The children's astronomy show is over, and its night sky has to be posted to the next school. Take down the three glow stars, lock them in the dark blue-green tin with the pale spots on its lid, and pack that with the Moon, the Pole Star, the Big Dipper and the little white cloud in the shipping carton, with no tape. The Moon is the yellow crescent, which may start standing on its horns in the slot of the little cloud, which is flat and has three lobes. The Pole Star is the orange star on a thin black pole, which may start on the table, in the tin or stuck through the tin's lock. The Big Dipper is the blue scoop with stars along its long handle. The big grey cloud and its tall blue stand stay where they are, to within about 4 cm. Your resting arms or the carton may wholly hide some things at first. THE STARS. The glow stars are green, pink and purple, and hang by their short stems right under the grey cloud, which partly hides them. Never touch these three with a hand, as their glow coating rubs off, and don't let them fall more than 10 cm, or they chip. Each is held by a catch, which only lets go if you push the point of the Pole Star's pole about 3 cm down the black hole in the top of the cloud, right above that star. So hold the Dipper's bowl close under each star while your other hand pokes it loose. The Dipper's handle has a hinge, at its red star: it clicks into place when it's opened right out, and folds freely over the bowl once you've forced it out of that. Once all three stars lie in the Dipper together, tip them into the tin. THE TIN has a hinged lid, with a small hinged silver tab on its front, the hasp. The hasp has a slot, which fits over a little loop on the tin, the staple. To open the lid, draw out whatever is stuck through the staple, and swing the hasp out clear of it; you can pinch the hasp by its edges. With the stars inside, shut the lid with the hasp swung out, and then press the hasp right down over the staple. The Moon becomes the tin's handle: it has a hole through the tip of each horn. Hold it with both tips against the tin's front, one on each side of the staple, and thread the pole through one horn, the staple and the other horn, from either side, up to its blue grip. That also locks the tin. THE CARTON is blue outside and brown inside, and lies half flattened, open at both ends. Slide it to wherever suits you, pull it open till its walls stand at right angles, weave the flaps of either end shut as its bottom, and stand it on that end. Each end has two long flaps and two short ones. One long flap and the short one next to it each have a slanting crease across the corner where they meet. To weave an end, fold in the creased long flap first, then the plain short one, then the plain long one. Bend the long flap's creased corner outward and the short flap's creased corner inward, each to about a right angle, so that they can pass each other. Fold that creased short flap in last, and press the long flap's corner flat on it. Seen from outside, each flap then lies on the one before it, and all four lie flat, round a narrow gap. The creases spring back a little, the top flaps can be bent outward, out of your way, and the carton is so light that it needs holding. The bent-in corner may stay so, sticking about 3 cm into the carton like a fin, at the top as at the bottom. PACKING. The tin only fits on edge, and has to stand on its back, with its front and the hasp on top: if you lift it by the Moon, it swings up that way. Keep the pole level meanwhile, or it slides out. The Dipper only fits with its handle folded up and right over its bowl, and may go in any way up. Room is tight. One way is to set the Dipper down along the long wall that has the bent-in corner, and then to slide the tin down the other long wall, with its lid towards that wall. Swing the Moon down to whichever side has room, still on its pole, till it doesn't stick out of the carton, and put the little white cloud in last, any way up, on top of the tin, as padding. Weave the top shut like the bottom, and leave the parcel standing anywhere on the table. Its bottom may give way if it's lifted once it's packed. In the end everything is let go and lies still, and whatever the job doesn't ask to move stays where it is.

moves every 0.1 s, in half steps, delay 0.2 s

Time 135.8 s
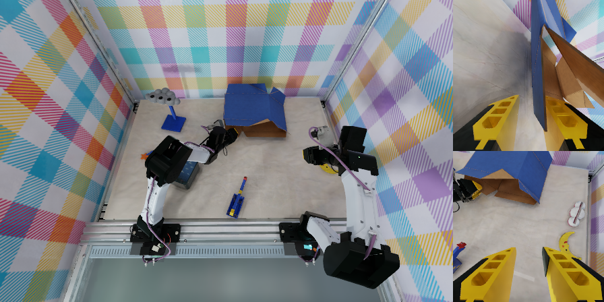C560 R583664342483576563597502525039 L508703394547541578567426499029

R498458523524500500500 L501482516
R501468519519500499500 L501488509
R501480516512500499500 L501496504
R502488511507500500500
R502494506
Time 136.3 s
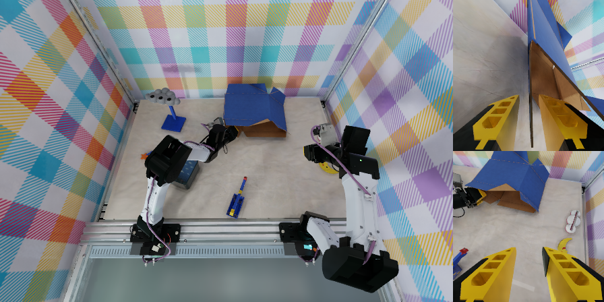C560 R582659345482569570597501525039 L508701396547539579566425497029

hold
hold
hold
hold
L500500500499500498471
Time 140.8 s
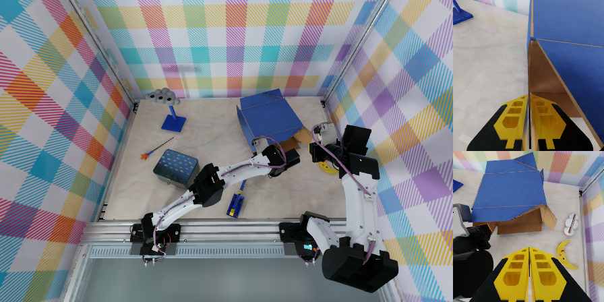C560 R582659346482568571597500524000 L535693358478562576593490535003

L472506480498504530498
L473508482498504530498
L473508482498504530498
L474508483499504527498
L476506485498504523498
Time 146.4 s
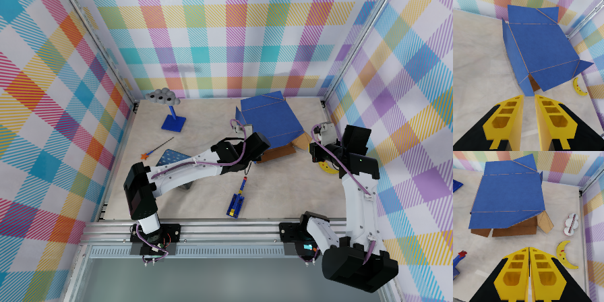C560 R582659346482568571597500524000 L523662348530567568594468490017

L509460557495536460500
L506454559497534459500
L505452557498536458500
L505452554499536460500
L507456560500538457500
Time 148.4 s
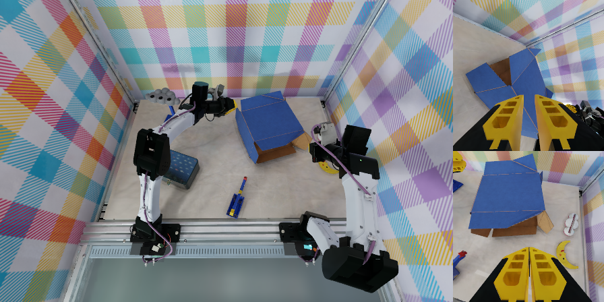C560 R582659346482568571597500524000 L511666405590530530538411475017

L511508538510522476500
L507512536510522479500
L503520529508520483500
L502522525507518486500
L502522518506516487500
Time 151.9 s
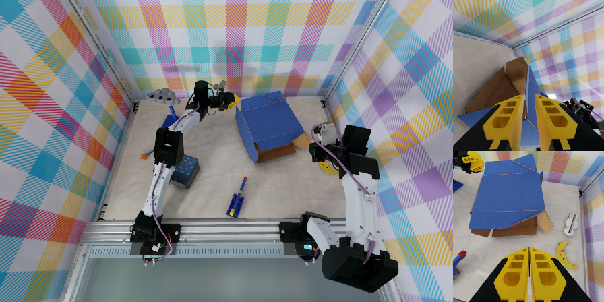C560 R582659346482568571597500524000 L516670418598509517514407467017

L522516504
L517514503
L514512503
L511510502
L511514502
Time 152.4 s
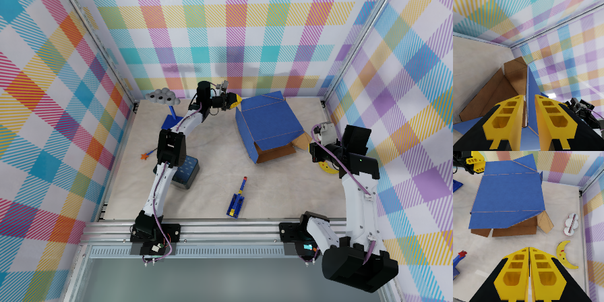C560 R582659346482568571597500524000 L518671419598507516513407466017

L509514503
L509514503
L508514502
L504508502
hold
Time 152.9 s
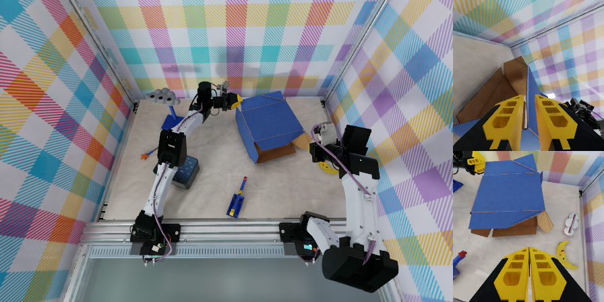C560 R582659346482568571597500524000 L519672418598507516512406467017

L498504501
L498504501
L498504501
L498504501
L498504501
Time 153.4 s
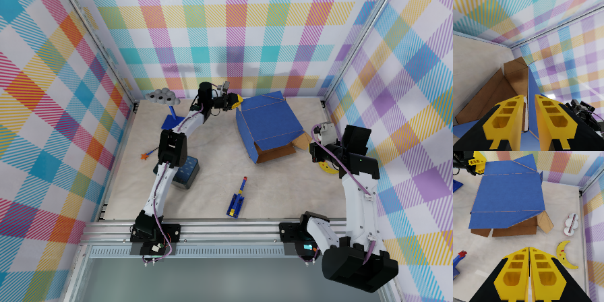C560 R582659346482568571597500524000 L519672419598507517512406467017

L498504501
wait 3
L500504500500500500483
L500504500500500500483
L497500499
L499500498
hold
hold
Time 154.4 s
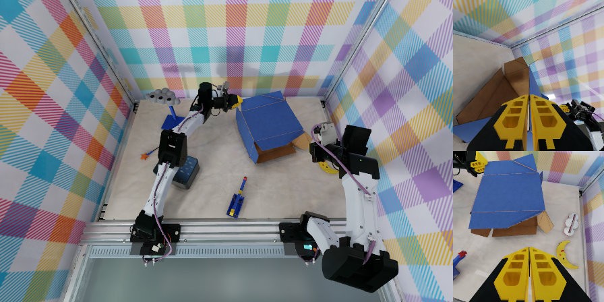C560 R582659346482568571597500524000 L519672419598507517512406467003

hold
hold
hold
hold
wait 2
R501514526508486502500
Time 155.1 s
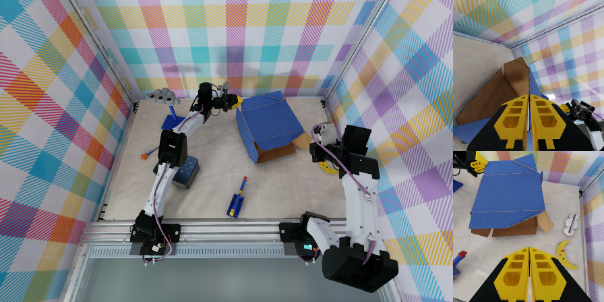C560 R582659346482568571597500524000 L519672419598506517512406467003

R500526553516472502500
R499528556516470502500
R494536562520462501500
R490534567527456501500
R489524556526462499500
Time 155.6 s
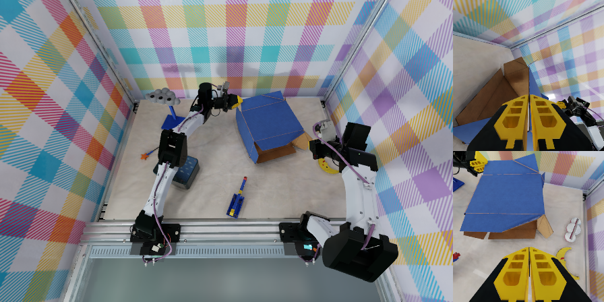C560 R584662352477566571595500531000 L519672419598506517512406467003

R492538553519464504500
R496544551515468504500
R498544544512472507500
R491528530506484506500
R483502518503492505500
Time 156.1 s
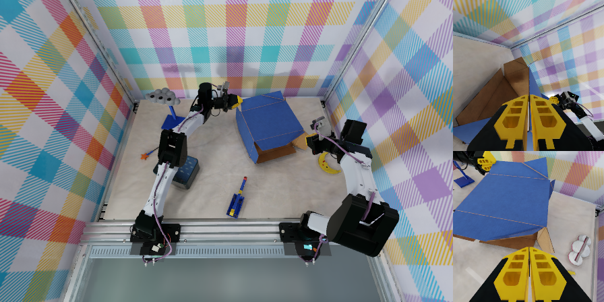C560 R585671363463561570588499547000 L519672419598506517512407466003

R475486517504496502500
R473482521
R472480526501498502500
R478484529497500499500
R481494529493502497500
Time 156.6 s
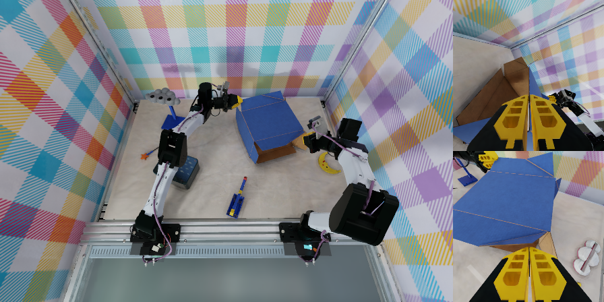C560 R583672366459560569586500551000 L519672419598506517512407466003

R480500528491504497500
R478506524488502496500
R475510524485502496500
R481510515486502497500
R488512503488504501500
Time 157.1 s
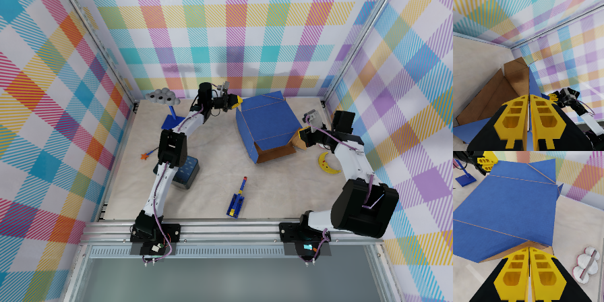C560 R579670372461563567585498552000 L519672419598507517512407466003

R490498471489514502500
R486484444489520502500
R482476430489524502500
R465484434492528503500
R452506453492534503500
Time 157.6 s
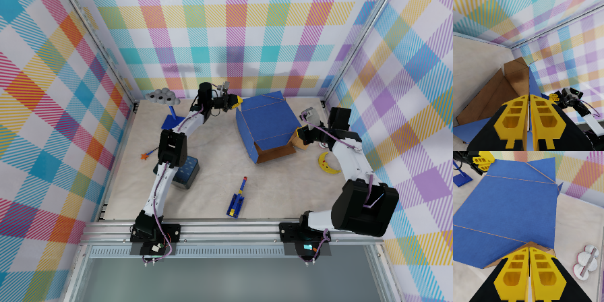C560 R577668370465565567588498548000 L519672419598507517512407466003

R438536465488536503500
R441540477489540502500
R444528489498538501500
R443518495504534502500
R467508501508528502500
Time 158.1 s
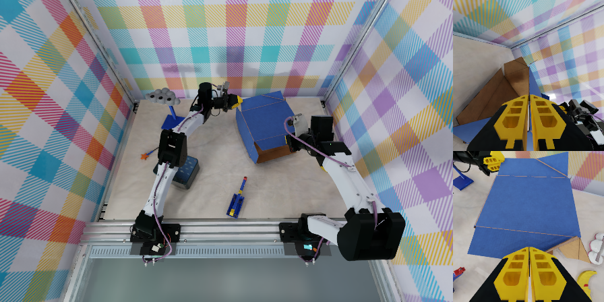C560 R563668361473568568593500537000 L519672419598507517512407466003

R488512503511520502500
R502520506514510503500
R505530504515506504500
R503532505517504503500
R501526512519504504500
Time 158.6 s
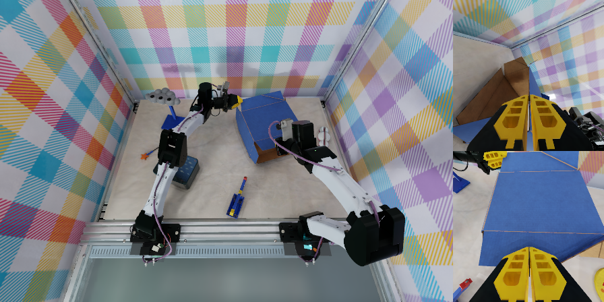C560 R555673360478568570595500530000 L519672419598507517512407467003

R498526516519504504500
R500528522519504504500
R500528524518506505500
R500524524515506504500
R501524519509506503500
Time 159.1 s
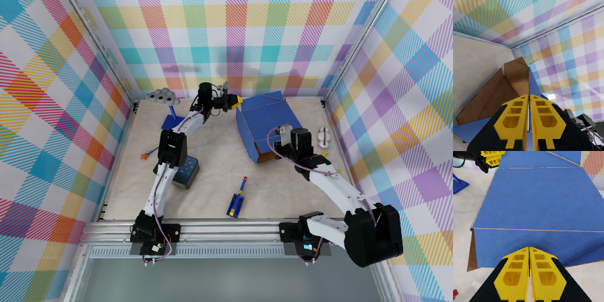C560 R555679361476562575595500530000 L519672419598507517512406467003

R502522513507506503500
R501522512506506501500
R502526511503506501500
R503528508
R502530506
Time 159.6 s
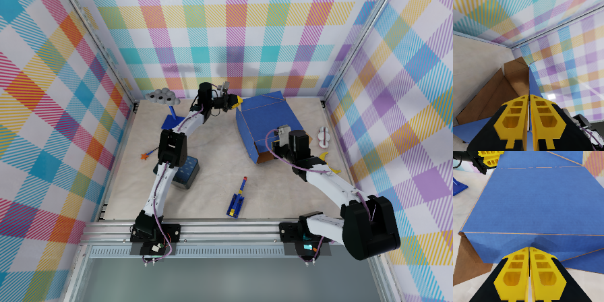C560 R554682364476559577595500530000 L519672419598507517512406467003

R504526502
R504526499
R505524497
R505524497
R505524497
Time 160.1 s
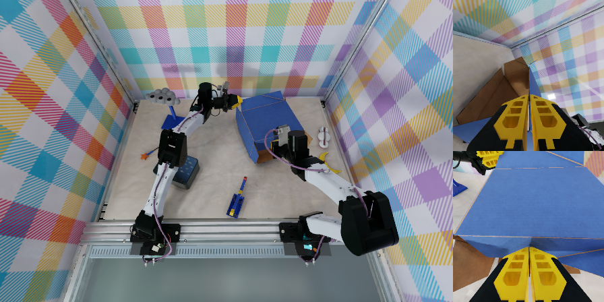C560 R554683365476557578595500530000 L519672419598507517512406467003

R505524497
R505520497
R502510499
R498496501
R497492502
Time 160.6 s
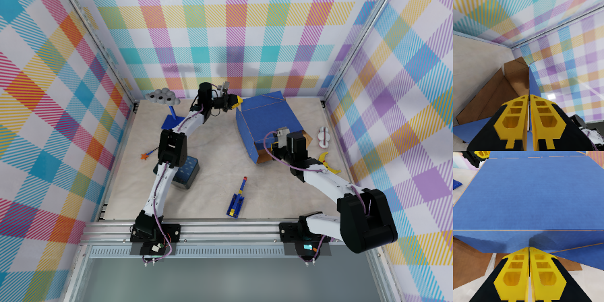C560 R555687365478559577596500528000 L519672419598507517512406467003

R498492501
R498492501
R498492501
R498492501
R498492501
R498494501
R498494501
R498494501
R495492518508506502500
R495492535515512504500
R498500530509514503500
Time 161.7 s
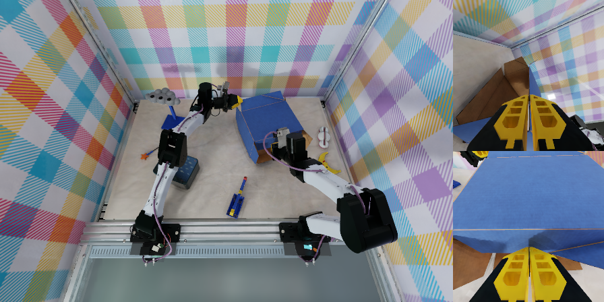C560 R554687365478559578596500527000 L519672419598507517512406467003

R506510520503514501500
R501514480500516500500
R493520450499518498500
R491522433499520498500
R490512427500522500500
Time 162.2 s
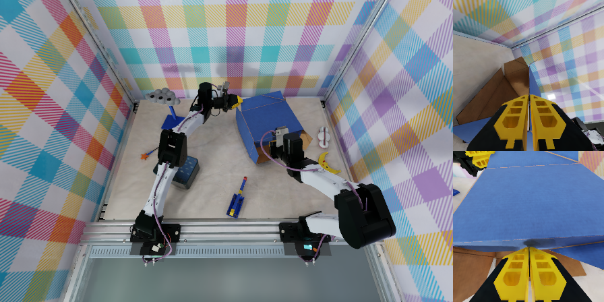C560 R552688365482555582598500522000 L519672419598507517512406467003

R493512428503526501500
R494520430500524500500
R485528438496526498500
R475528449496528498500
R466530453496526498500
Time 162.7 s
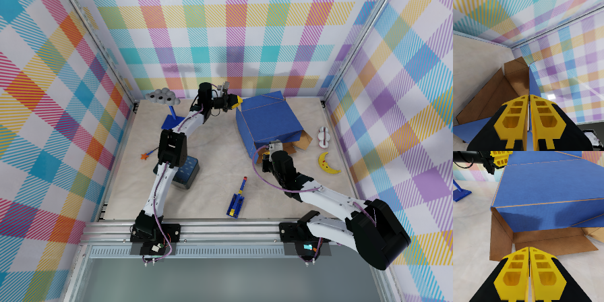C560 R544687352483550585598503518000 L519672419598507517512406467003

R463538467494524492500
R459536482493522490500
R452526494496518491500
R460512527499514491500
R475508553499510491500
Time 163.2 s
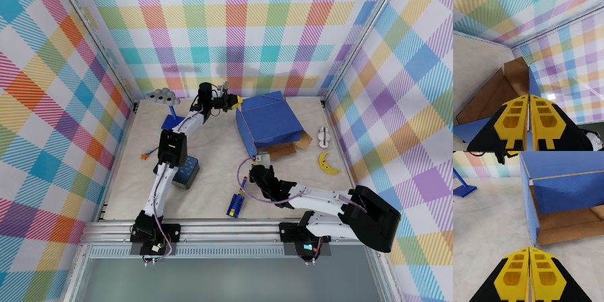C560 R529693343486551585599504514000 L519672419598507517512406467003

R508506555499508491500
R530502545500506493500
R537500530499498491500
R536504522499494491500
R541506521499490491500
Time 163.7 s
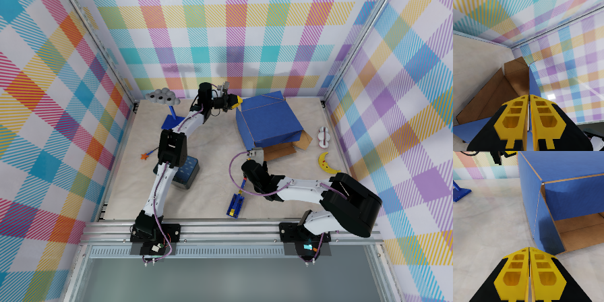C560 R528694350491551586600504509000 L519672419598507517512406467003

R541504521502488492500
R535502527504486492500
R528502532507484493500
R520500537508482494500
R513502542510480493500
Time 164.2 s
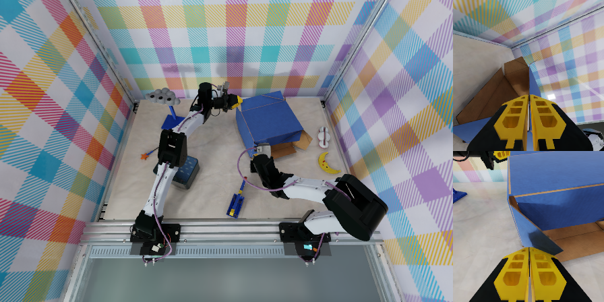C560 R535693355489548587599503511000 L519672419598507517512406467003

R508510545507482493500
R506518544506484491500
R506520530502488492500
R504516517498492494500
R514508481501490494500
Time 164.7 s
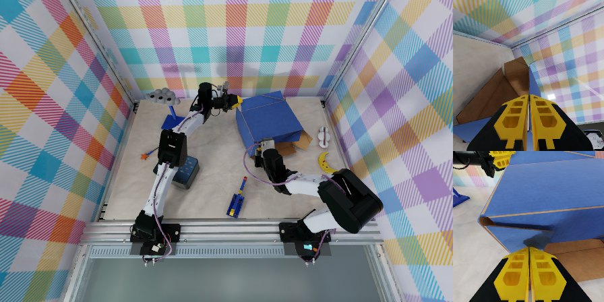C560 R539694363482543588598502519000 L519672419598507517512406467003

R526506453503486498500
R533504437505484497500
R545508448505486497500
R555518463503488498500
R565534468499490496500
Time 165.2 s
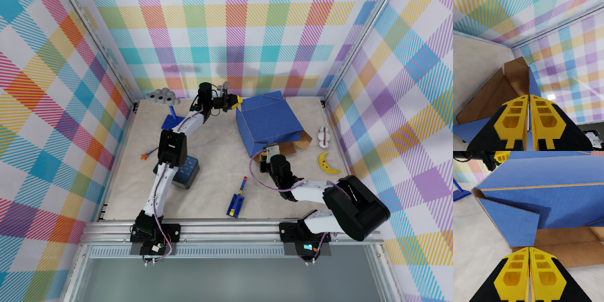C560 R544695356478542588597501523000 L519672419598507517512406467003

R544528473499490496500
R529520483502486496500
R522516493502486496500
R528520495501488497500
R522526493498488497500
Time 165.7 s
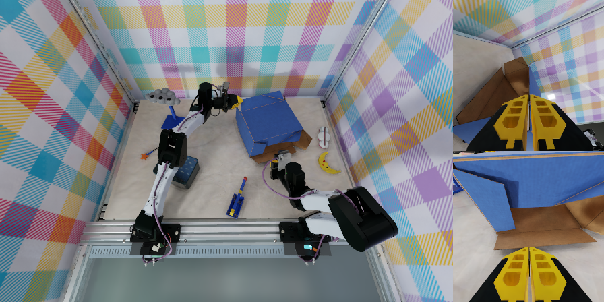C560 R556699351478541589597501523000 L519672419598507517512406467003

R515528490497488495500
R508524490497488495500
R507520493498490497500
R509520492496490498500
R509522492495492496500
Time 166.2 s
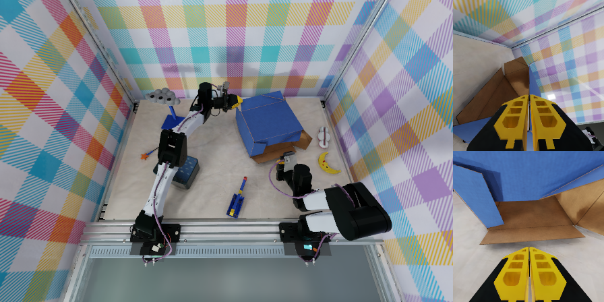C560 R562702351477540589597501525000 L519672419598507517512406467003

R509522492495492496500
R505522489495492496500
R503522491493492497500
R499518491493492497500
R496518493493492497500
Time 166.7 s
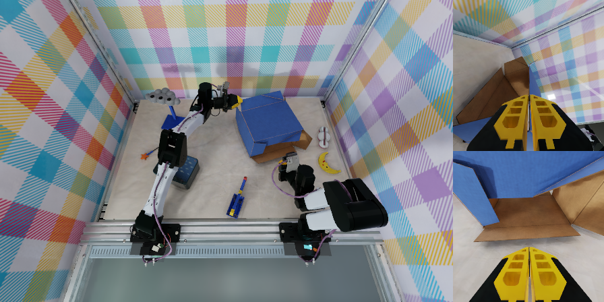C560 R564703351477539589597500525000 L519672419598507517512406467003

R496518493493494497500
R497518492493494497500
R497518492493494497500
R498516494493496497500
R498514494494498499500
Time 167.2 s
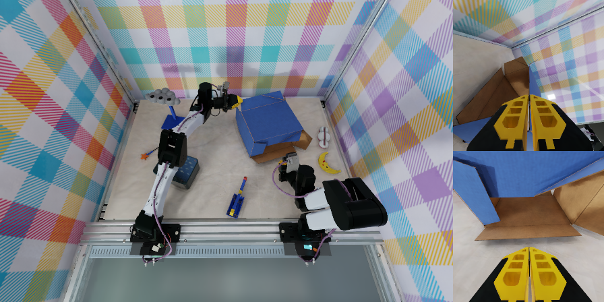C560 R564703350475540588596500527000 L519672419598507517512406467003

R499510496
R499510496
R501506497
R501506497
R501506497
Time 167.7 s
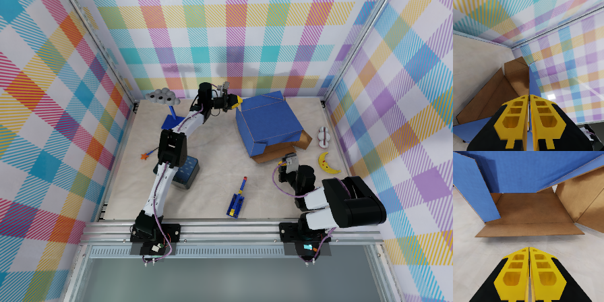C560 R563704350474541587596500528000 L519672419598507517512406467003

R501506497
R501506497
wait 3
R499490510513498501500
R497478521524498503500
R498496523521498503500
R500496524522498504500
R498494530518498502500
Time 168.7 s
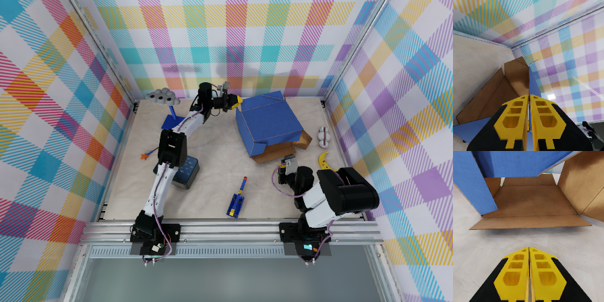C560 R564710349474545585596501529000 L519672419598507517512406467003

R497498531508500502500
R493504533500500500500
R491508537497500499500
R492502534494502499500
R493494529492502498500
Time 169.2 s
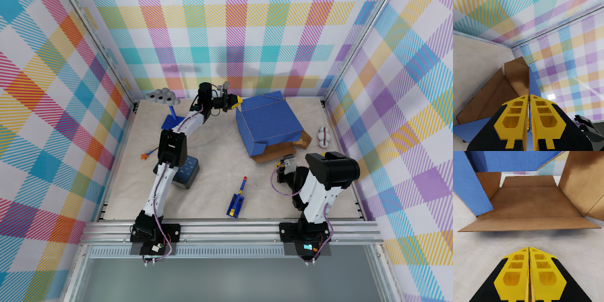C560 R563711353473540587596501529000 L519672419598507517512406467003

R491480530494502499500
R493468533
R492464542502504499500
R491466547
R490468553
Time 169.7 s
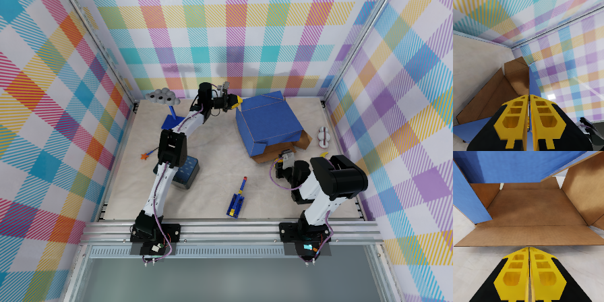C560 R561709357472543586595501531000 L519672419598507517512406467003

R491462559504504499500
R490456564507506500500
R489452565509506499500
R489460551509504499500
R491470533507502500500
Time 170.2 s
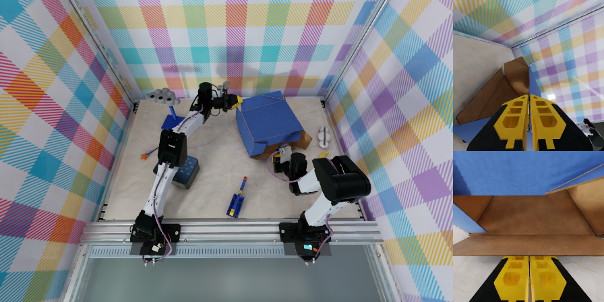C560 R559709364472548583595501531000 L519672419598507517512406467003

R516456509502500499500
R538442492495498496500
R555432478491496494500
R543448481492494496500
R534470468482488495500
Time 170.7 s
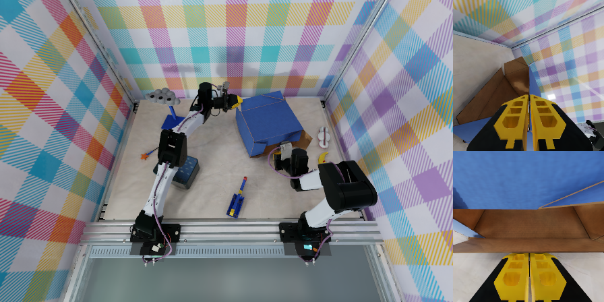C560 R562705364474551582595501530000 L519672419598507517512406467003

R534482453472484495500
R546472443469482494500
R530468458479484495500
R542458469473480492500
R561446476466478489500
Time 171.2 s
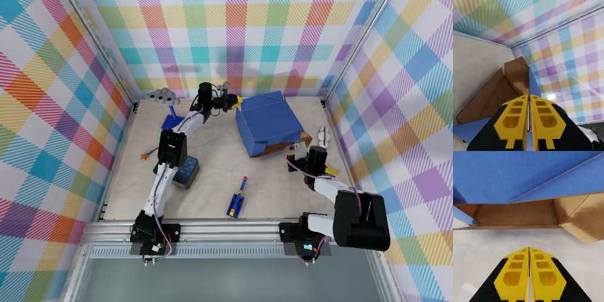C560 R576698356475561575595501531000 L519672419598507517512406467003

R589420503464478486500
R591418514460476483500
R579436514454474485500
R577442511452476486500
R546464493463480491500
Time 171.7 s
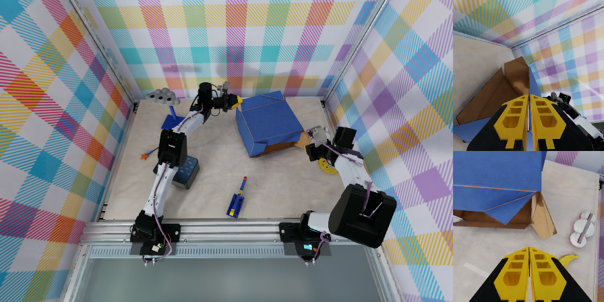C560 R593684361478575563593496536000 L519672419598507517512406467003

R518486476473486496500
R493506461480492499500
R494506470486496500500
R500498483492498498500
R502496489493498497500
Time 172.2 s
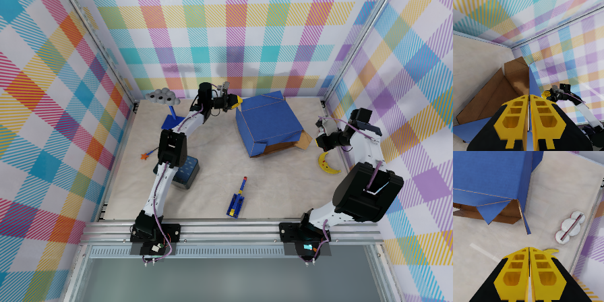C560 R600679363476584549589499545000 L519672419598507517512406467003

R503494493
R504490499
R505492504
R502494503
hold
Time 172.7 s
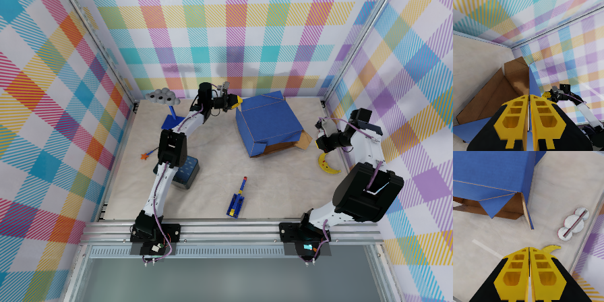C560 R600679361476586545589500546000 L519672419598507517512406467003

hold
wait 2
R504512524493506497500
R508526548484510491500
R505536572480508492500
R492540578478506493500
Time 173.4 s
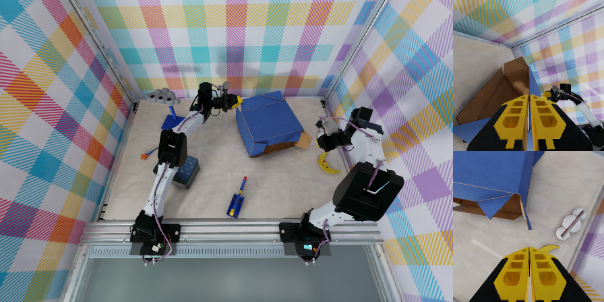C560 R602679364479587544589499545000 L519672419598507517512406467003

R483528543485504496500
R477514508493504497500
R472504483
R469504475
R464504471
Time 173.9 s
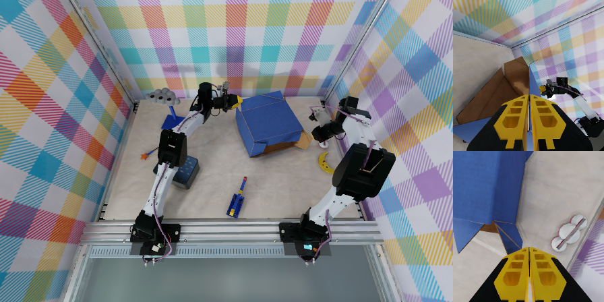C560 R601684374482591537589499545000 L519672419598507517512406467003

R464500476
R464502486506504501500
R465506495507506500500
R465512502506504501500
R466516506
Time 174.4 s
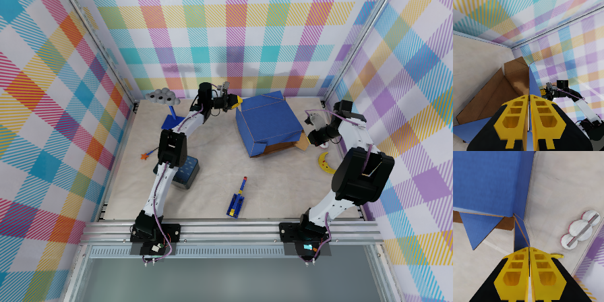C560 R596686370482592535589501545000 L519672419598507517512406467003

R473510503
R478508500506500501500
R480504499
R480504499
R479506495501498502500
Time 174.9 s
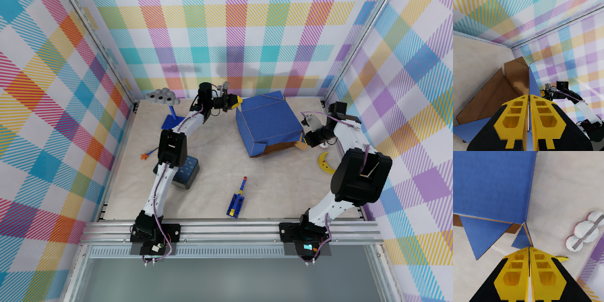C560 R593688370483592535590500544000 L519672419598507517512406467003

R477506491
R492484488505496504500
R507460486508494504500
R523464492519488511500
R533468502536480517500
R529482512546474522500
R514496522553468525500
R493514526554466526500
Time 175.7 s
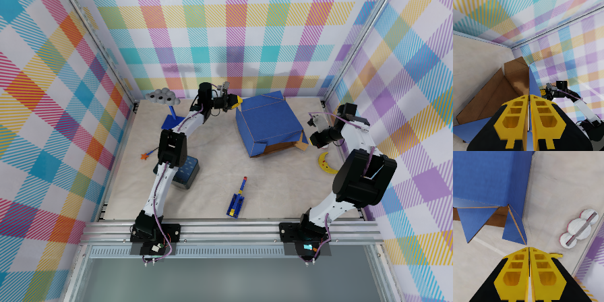C560 R601686369478588542589501546000 L519672419598507517512406467003

R482524531555466528500
R475536534556466530500
R472544533556468533500
R472548531556470533500
R475546527554474531500
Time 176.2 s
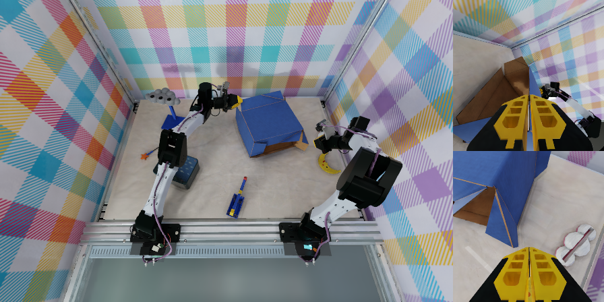C560 R603692371460573556582500557000 L519672419598507517512406467003

R468528510540482524500
R458512492526488517500
R453492484519492511500
R449484481516494509500
R447474482516498509500
